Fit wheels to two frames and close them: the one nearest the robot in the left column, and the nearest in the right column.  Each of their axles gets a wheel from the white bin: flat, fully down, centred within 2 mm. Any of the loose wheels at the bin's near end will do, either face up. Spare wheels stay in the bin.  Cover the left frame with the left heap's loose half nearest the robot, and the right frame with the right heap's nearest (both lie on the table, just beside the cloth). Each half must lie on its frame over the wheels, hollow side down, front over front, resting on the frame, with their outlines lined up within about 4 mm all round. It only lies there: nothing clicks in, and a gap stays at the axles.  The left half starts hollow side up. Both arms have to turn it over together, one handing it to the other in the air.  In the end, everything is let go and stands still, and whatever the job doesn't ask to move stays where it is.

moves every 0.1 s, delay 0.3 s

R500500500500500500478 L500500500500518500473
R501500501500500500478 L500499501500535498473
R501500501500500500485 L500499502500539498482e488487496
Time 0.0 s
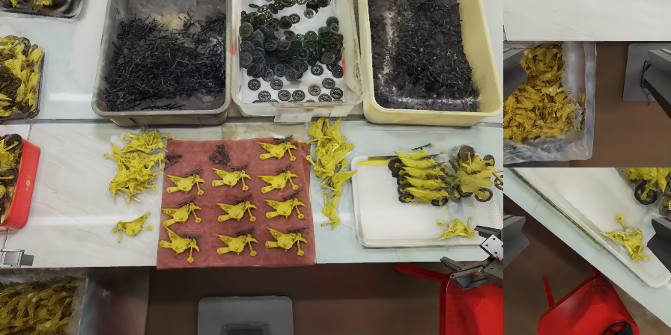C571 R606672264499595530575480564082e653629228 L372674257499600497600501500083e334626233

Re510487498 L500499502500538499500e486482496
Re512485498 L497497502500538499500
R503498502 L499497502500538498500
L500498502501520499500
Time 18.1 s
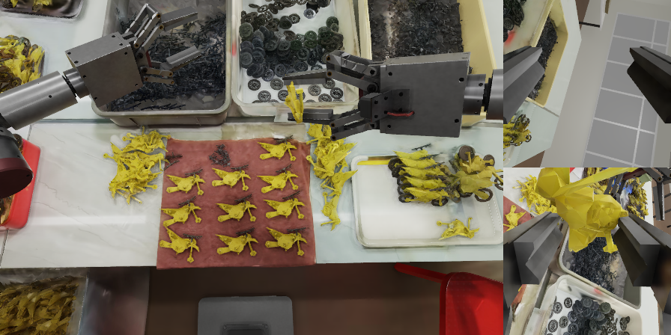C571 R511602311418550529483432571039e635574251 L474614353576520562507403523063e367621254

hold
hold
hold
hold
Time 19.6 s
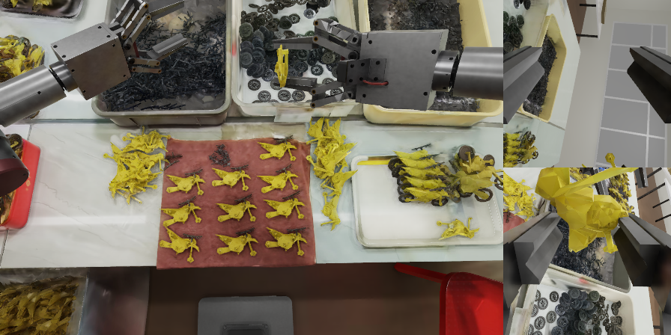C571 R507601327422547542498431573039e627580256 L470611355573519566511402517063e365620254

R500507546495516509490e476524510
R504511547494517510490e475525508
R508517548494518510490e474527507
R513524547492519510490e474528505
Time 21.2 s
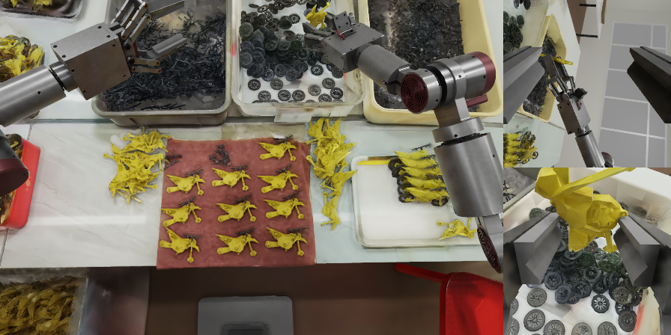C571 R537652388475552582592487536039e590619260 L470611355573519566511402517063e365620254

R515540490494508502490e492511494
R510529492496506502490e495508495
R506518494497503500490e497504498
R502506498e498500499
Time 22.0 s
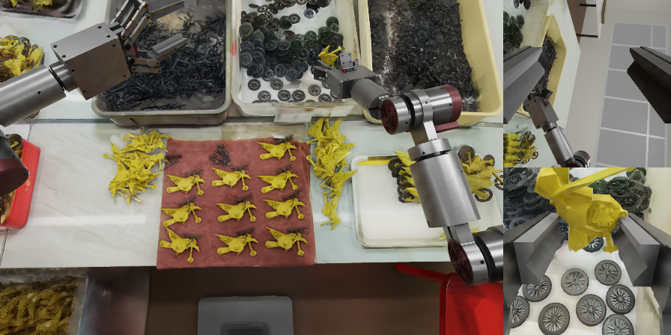C571 R549679383489563577599497517039e584627256 L470611355573519566511402517063e365620254

R501513499499500497490e494500499
R501537494497498491490e483498498
R495541491497496491490e481498497
R493521493498498496490e490499498
R497506497
hold
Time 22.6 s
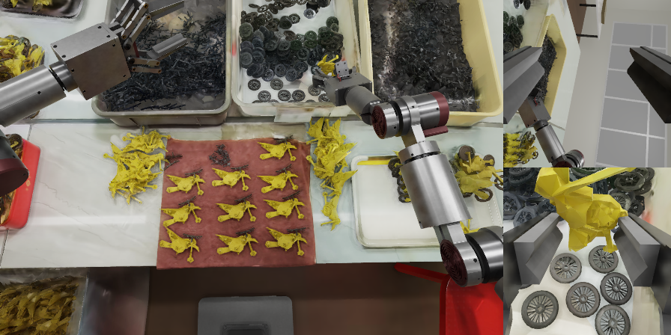C571 R550690382493566575598489519039e581627255 L470611355573519566511402517063e365620254

hold
hold
R500501501e500501500
R500505501e498499500
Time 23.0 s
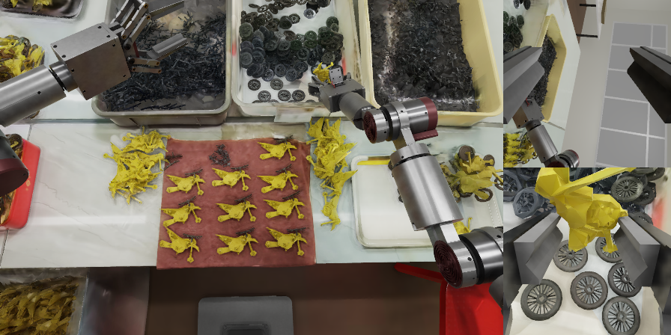C571 R549693381494567574597487520039e578626255 L470611355573519566511402517063e365620254

R499506500e498500500
R498504500e499501500
hold
hold
hold
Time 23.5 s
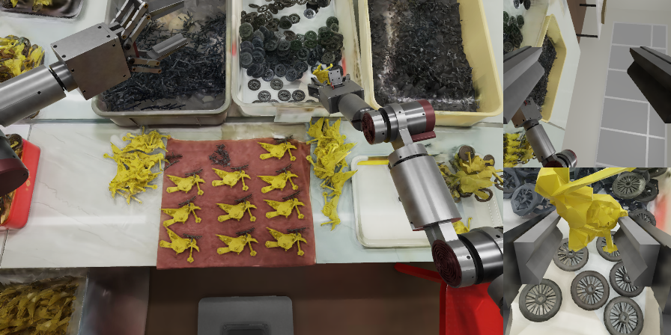C571 R549695381494567574597487520039e577626255 L470611355573519566511402517063e365620254

hold
R500501500
R501502500
R501502500
R500502499
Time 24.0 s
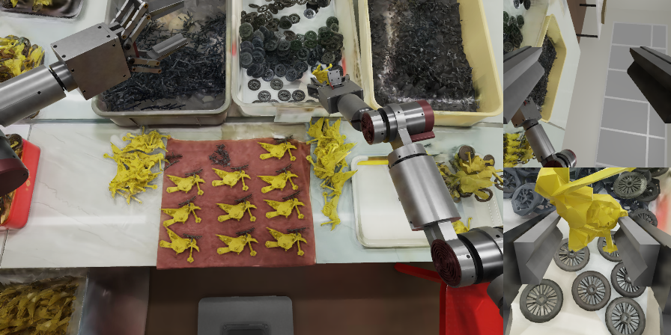C571 R548695381494567574597487520039e577625255 L470611355573519566511402517063e365620254

R500503499
R500503500
R500503500
R500503500
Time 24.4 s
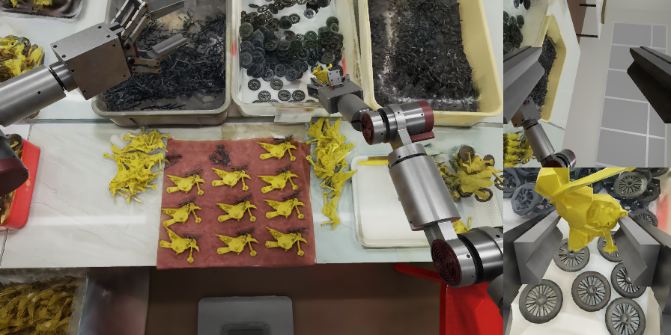C571 R548695381494567574597487520039e577625255 L470611355573519566511402517063e365620254

R500502499
R500502499
R500504499
R500503499
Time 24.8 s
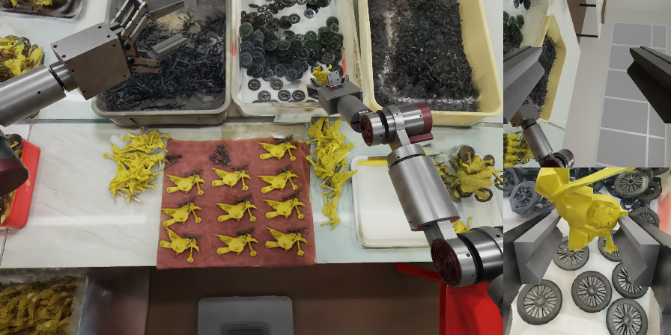C571 R548696381494566574597487520039e577625255 L470611355573519566511402517063e365620254

R500502499
hold
hold
hold
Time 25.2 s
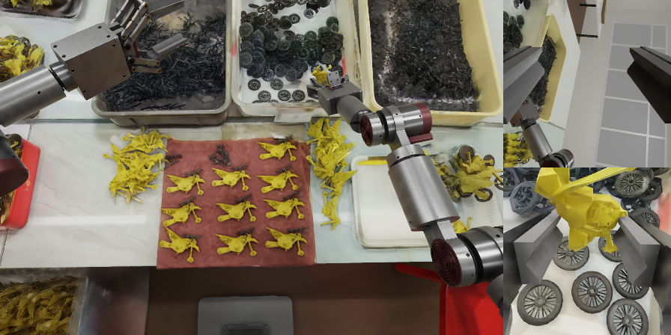C571 R548696381494566575597487520039e577625255 L470611355573519566511402517063e365620254

hold
R500502499
R500502499
R500502500
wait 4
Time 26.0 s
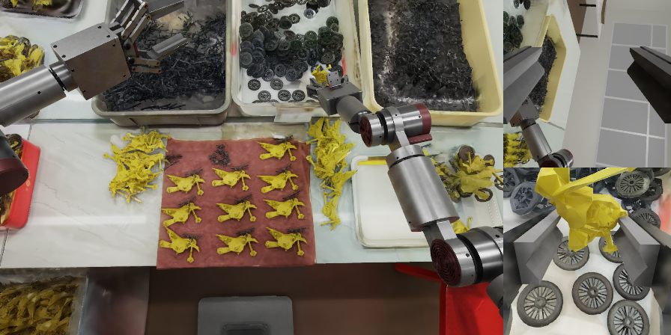C571 R548696381494566575597487520039e577625255 L470611355573519566511402517063e365620254

R500500499
R501498500
R500496501
R500493501
R500490501
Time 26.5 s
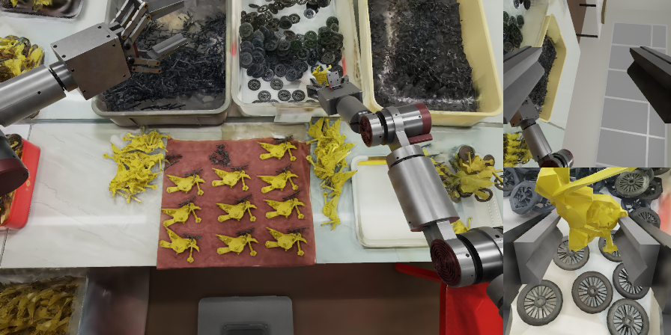C571 R548696381494566575597487520039e577625255 L470611355573519566511402517063e365620254

R500489502
R501489502
R501488502
R501492502
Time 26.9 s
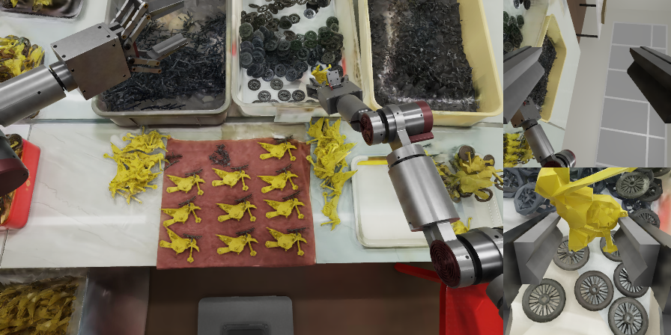C571 R548695381494567574597487520039e577626255 L470611355573519566511402517063e365620254

R500496501
hold
hold
hold
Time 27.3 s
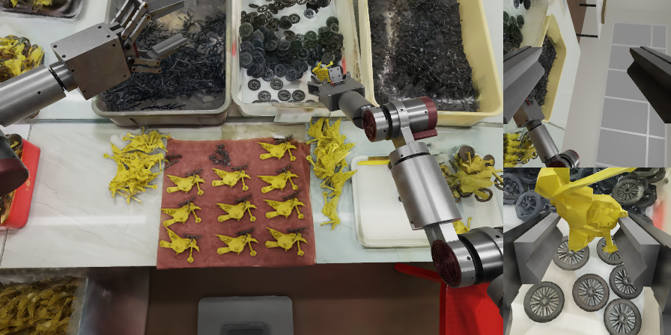C571 R548692381494567574597487520039e577626255 L470611355573519566511402517063e365620254

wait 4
R495498499500501504490e500502499
R481490498498505513490e498501499
R463478495496509525490e493498499
R444464491494511535490e490500498
R432452486491512543490e487498497
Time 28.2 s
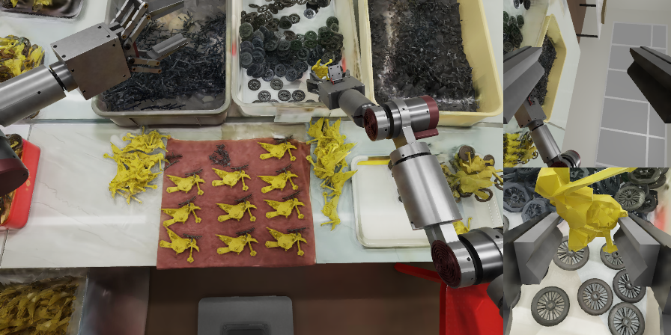C571 R547690381492566574597489520039e577626255 L470611355573519566511402517063e365620254

R424437482488512549490e485497497
R425425478486510550490e485496497
R431415474485506549490e485496497
R439409470485503547490e485497496
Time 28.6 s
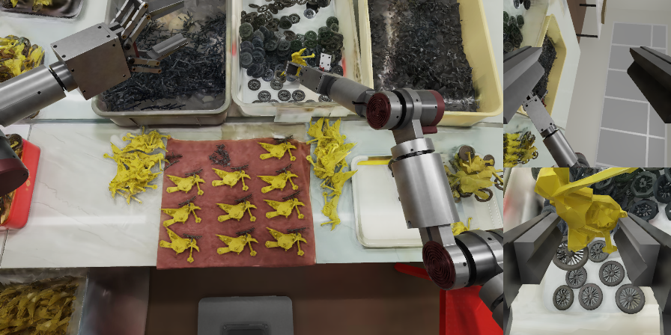C571 R527677378472565571592539501039e574625254 L470611355573519566511402517063e365620254

R452411469486500542490e487497496
R465424470489498533490e489498497
R477439476492498525490e492498497
R488466485495498514490e495498498
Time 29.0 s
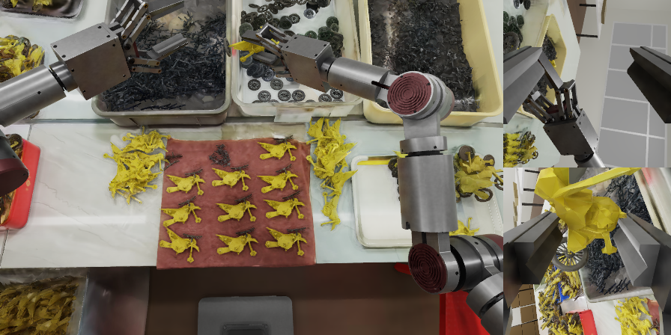C571 R496638365434544561535590473039e567624253 L470611355573519566511402517063e365620254

R496488494498499505490e498498500
R499497499
hold
hold
